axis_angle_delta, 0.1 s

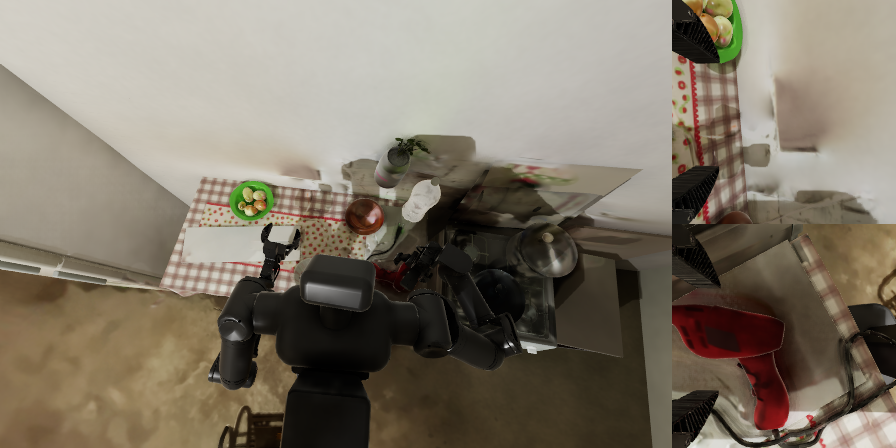R 214 -296 112, -9 6 -99, 52 85 0, 105. L 365 240 154, 95 -12 -28, -14 -99 -3, 105. Camera -3 5 1350, 31 2 -95, 8 -100 1

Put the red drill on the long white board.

right position: 0.0 0.0 0.0; rotation: 0.58 -0.54 -0.61 0.2; gripper: 10.5
